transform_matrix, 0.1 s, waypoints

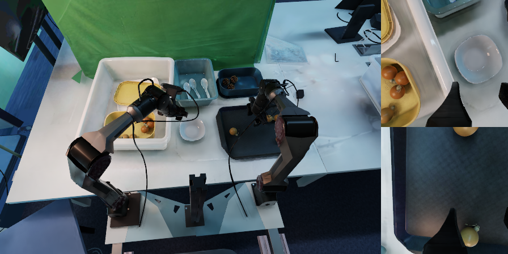R 316 -318 87, -2 1 -100, -98 -20 2, 61. L 300 49 191, 31 -21 -93, -43 -90 6, 51. Camera -179 15 893, 51 -3 -86, -7 -100 -1
right matrix: 0.201 -0.979 -0.018 0.316 -0.980 -0.201 0.010 -0.318 -0.013 0.016 -1.000 0.087; gripper: 0.061
left matrix: 0.847 -0.433 0.308 0.300 -0.383 -0.899 -0.212 0.049 0.369 0.062 -0.928 0.191; gripper: 0.051

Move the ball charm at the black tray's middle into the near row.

right matrix: 0.199 -0.980 0.007 0.295 -0.980 -0.199 -0.003 -0.250 0.004 -0.006 -1.000 0.084; gripper: 0.064
left matrix: 0.919 -0.264 0.291 0.298 -0.229 -0.962 -0.149 0.131 0.319 0.071 -0.945 0.197; gripper: 0.052
